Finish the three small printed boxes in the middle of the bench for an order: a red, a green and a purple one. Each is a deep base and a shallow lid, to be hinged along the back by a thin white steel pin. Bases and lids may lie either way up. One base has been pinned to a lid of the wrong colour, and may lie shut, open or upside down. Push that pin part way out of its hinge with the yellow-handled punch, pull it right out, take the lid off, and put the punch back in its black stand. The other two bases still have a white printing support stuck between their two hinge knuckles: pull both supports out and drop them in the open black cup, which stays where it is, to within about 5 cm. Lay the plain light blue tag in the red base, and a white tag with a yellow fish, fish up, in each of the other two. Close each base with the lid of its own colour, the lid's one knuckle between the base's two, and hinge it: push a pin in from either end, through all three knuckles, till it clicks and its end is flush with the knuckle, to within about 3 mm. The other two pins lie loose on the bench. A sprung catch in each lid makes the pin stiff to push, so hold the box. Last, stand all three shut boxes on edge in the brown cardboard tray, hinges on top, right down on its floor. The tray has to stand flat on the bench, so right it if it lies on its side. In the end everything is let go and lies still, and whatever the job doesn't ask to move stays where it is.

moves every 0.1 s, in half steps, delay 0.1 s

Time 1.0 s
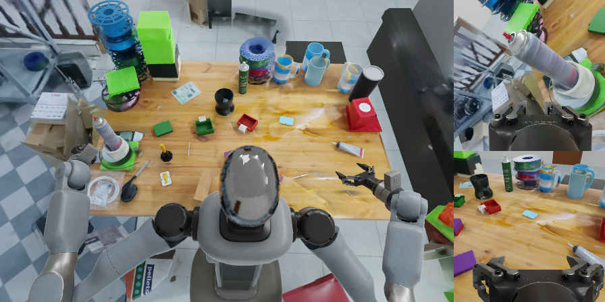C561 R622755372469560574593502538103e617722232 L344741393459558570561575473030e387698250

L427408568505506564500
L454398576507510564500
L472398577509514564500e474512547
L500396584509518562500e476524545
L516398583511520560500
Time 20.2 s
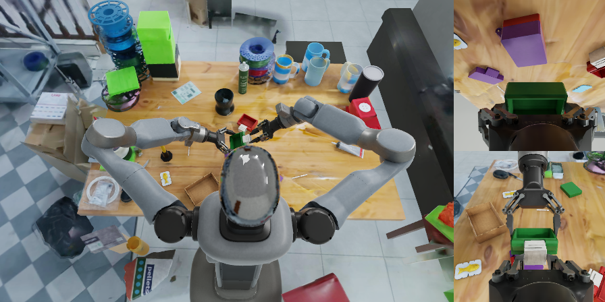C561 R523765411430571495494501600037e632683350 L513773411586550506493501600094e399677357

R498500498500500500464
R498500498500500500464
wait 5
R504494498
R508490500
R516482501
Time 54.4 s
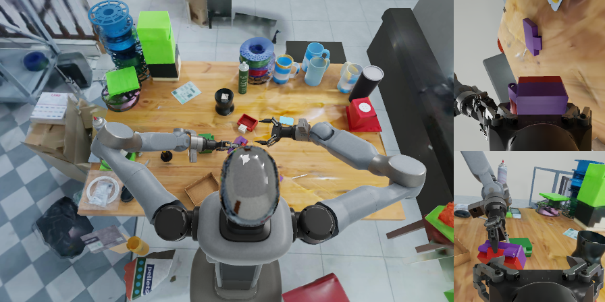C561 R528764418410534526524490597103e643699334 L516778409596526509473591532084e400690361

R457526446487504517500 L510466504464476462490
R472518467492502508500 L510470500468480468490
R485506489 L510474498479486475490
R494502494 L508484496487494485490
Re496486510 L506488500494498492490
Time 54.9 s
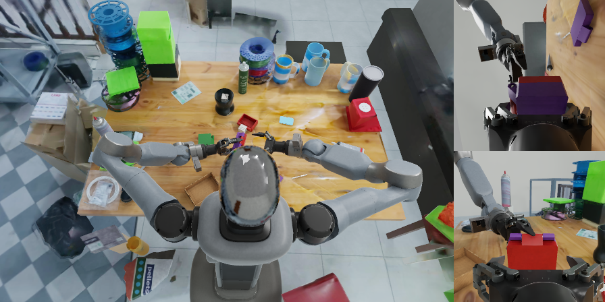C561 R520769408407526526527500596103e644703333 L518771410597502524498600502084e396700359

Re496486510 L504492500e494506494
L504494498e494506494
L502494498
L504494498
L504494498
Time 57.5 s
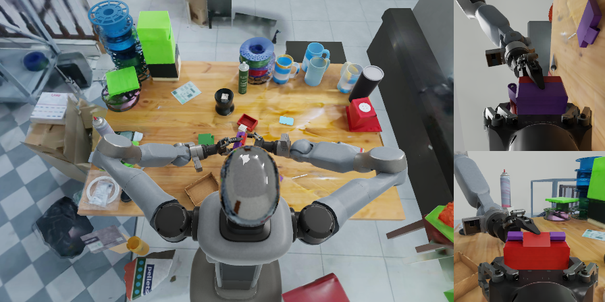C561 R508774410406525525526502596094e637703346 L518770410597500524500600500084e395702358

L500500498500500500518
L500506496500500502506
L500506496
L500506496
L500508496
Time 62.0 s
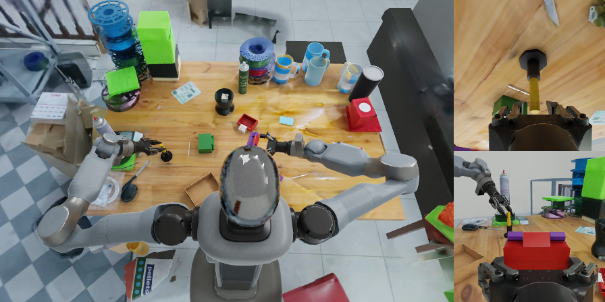C561 R523774410406525525526502596094e641700338 L420782413556570544438500579041e372707292

L500516502500500502460
L496510498498500502460
L496508498498500500472
L496508498498500500484
L496510496498500502484
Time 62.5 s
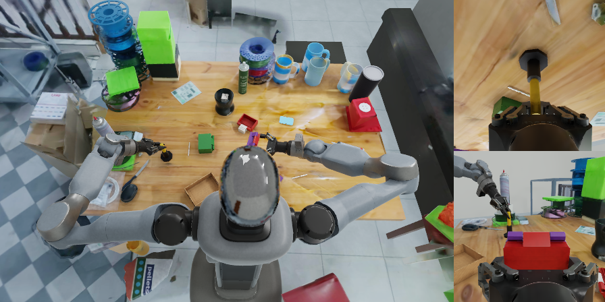C561 R523774410406525525526502596094e641700338 L421783414556570544439500579017e372706294

L496508496500500502484
L496508496
L498508496
L498508498
L498508498
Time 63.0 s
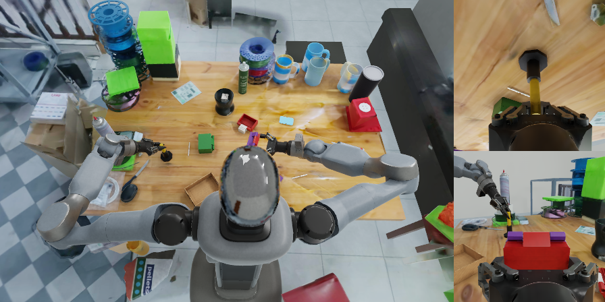C561 R523774410406525525526502596094e641699338 L421784414556570544439500579017e372706293

L498508496
L498508496
L498508498
L498508498
R496500500504494494490 L498498496
R492500500509488488490 L498488496
R486498503519476473490 L498464500
R484498503526466461490 L500446502
R478490509534460456490 L502434504500498498490
R478492509536458454490 L506432502
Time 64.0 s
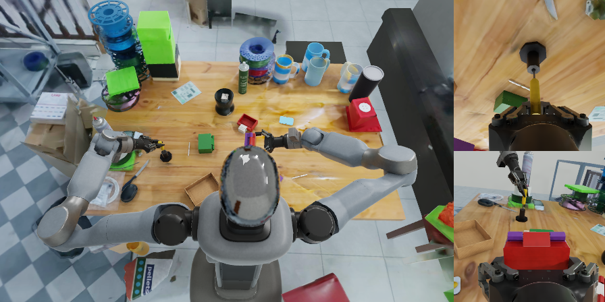C561 R521775409411544510504484599094e637693344 L421775413556571543439501579017e372707292

R476492509536456450490 L522436507492498492490
R477492511538454448490 L541438512483496485490
R475490511538456452490 L563440521471492477490
R476490509536458454490 L581440526462490470490
R480492505530462458490 L587454528460490470490
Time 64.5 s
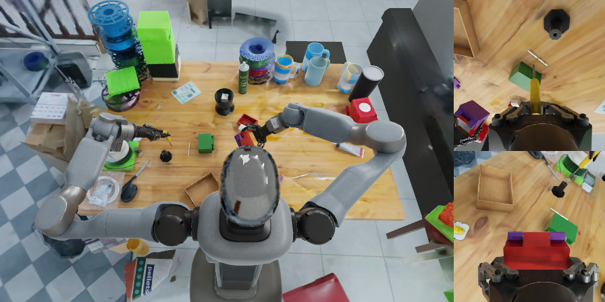C561 R516774411438578499453464581094e624678357 L434756416566567534438524574017e372700301

R482494503526466465490 L583468528458488470490
R488498503517480477490e461476520 L589482528454488466490
R492498500509488486490e479490511 L596486533452486464490
R498500500504494494490 L600502533450486464490
L606510533450486462490e551460608
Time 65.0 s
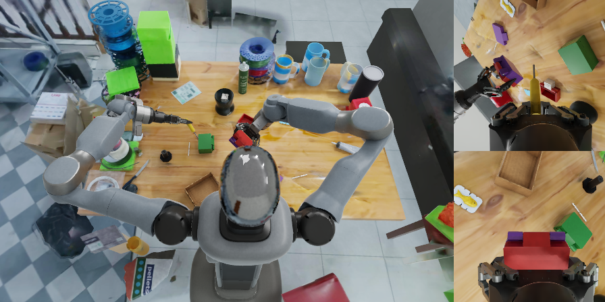C561 R512773411458591501429466561094e612669364 L464745424586548516450574545017e379683327

R500498504 L597528527454488466490e555468603
R500500504 L585540524459490472490
R500500504 L564544505473494481490
L550542490484496491490
L533526484492498496490e519482521
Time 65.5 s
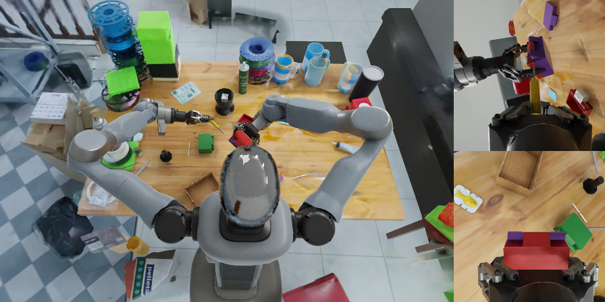C561 R513773411458591501429466562094e612669364 L484749428595530512468593518017e389680346

L523520479e521472517
L507514488
L500510494
L498508498
L498508498
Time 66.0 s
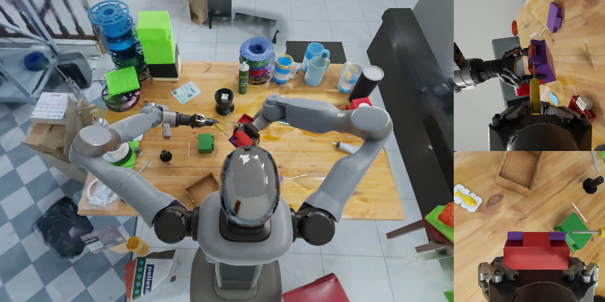C561 R512773412458591501429466561094e612669364 L488751426595529511469594516017e391677348

L498508498
L498508498
L498508498
L498506498
L500504498
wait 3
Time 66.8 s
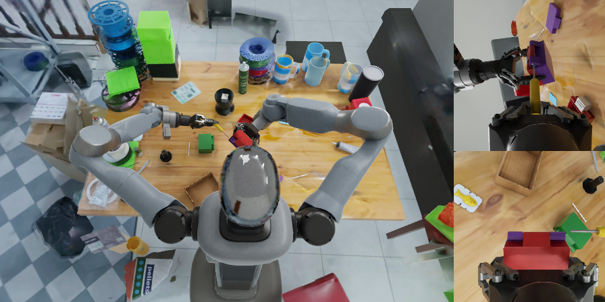C561 R512773412458591501429466561094e612669364 L488752426595530511469594515017e391677348

hold
L510500502502498500490
L518498505502496502490
L516496501
L508496500e508488506
Le506492506
hold
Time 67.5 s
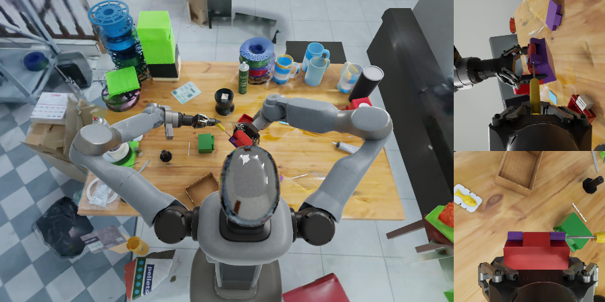C561 R512773412458591501429466561094e612669364 L491752426594530513468593516017e392676349

hold
hold
L504500496
L506502494
L508504492
L508506492e515482511
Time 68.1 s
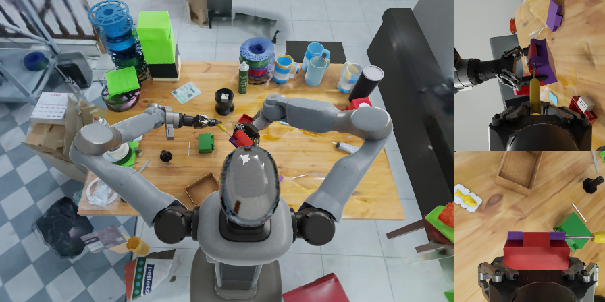C561 R513773412458591501429466561094e612669364 L492752426594530513468593516017e393675349

L509506490e519478513
L515508485
R496496500 L515508483
R494496500 L517508481
R492494502 L517506481e515488511
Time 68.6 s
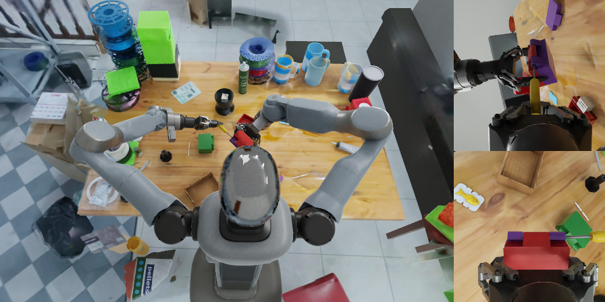C561 R513774412459591501429467562094e612669364 L493753424594530514468593516017e395672350

R496496500 L509504490e517486511
R496496500 L506504492
R498496500 L508504492
R498496500 L509506490
R498498500 L509506490
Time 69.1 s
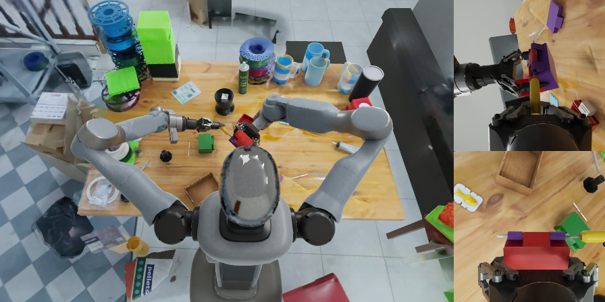C561 R513774412458591501429466562094e612669364 L495754423594530514468593516017e397670351

R496498500 L506504492e512490509
R498498500 L504504494e512490509
L504502494
L502502496
L502502496
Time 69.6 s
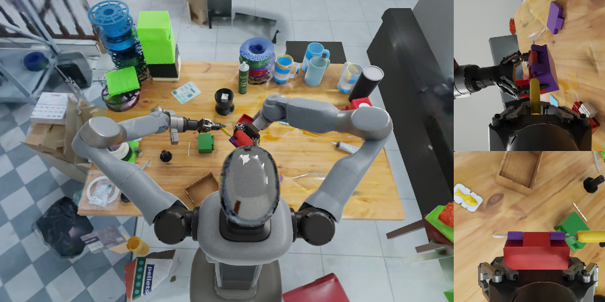C561 R513774412458591501429466562094e612669364 L496754422594530514468593516017e398669352

L502502496
L502502496
L502502496
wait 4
L498500502
L494498504
L485494515
L477490523
R504502498 L470486532e514490509
R504504498 L466484534e517488511
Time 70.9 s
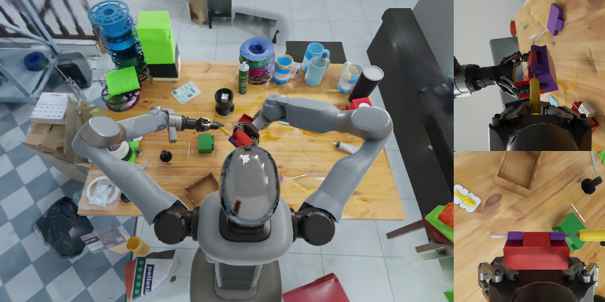C561 R512773412457590502429465561094e612669364 L494753423595530512468594515017e398668352

R502504500500502500490 L458486536502500504490
R500504502 L454488536504498504490
R492504508498512502490 L441500527515498513490
R485506517496520502490 L429512514521500523490e497470478
R476510541494534504490 L412522504528500533490e492460462
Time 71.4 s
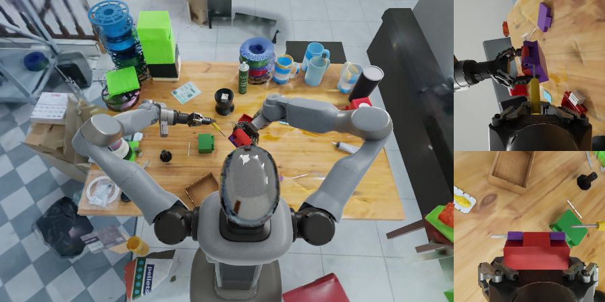C561 R511773414457590504433465566094e611670364 L483753428592537513461590521017e399665351

R473512561494548506490 L406530493534502540490
R488520581496560504490 L389534483540506544490
R500524590496564500490 L379536478542508546490
R516524583498558496490 L377532478544510544490
R526520575502550494490 L385526474542514540490
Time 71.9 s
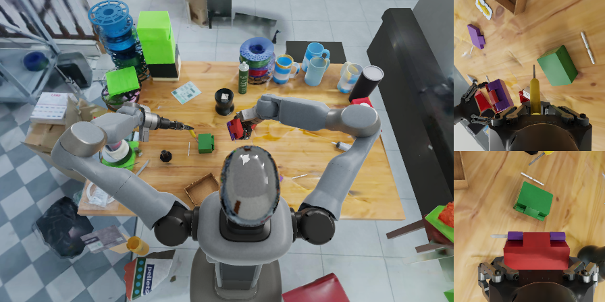C561 R508777433461589522474466591094e607674369 L454763424572564525434555550017e394657336

R524516549502534496490 L390522471544516536490e462502414
R515512525500518496490 L394522469544518532490e462508414
R506506508500508498490e482480503 L412518468539520524490
Re482472501 L425514472537520520490
R504502498 L451508482525512513490
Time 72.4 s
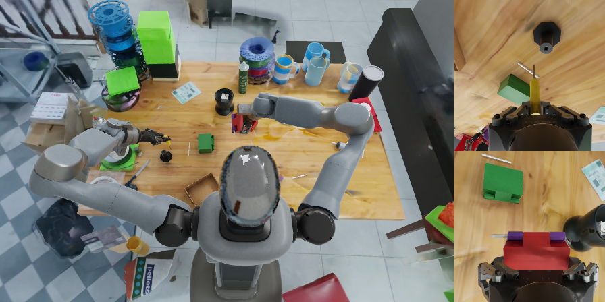C561 R512779443469590532495465594094e603674372 L425770415556571542437505577017e386656317

R502504496 L473504489512506505490
R500504496 L490496500506504502490
R498504496e490488500 L494498502
R500504494e490488500 L496496504
R502502498 L496496504
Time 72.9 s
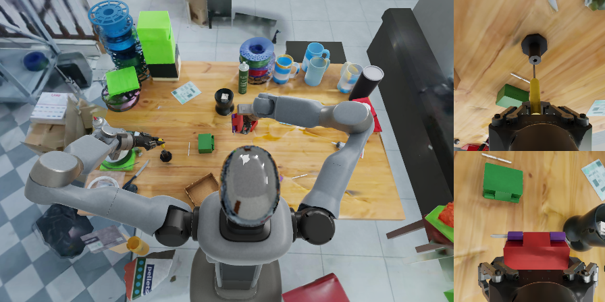C561 R512779442469590531494465594094e601672372 L422771413556571543439500579017e385657314

R500504496 L496496504
R500504496 L496498504
R500504496 L496498504
R500504496 L498498504
R500504496 L498498504
R500504496 L498498504
R500504496 L498498504
R500504496 L498498504
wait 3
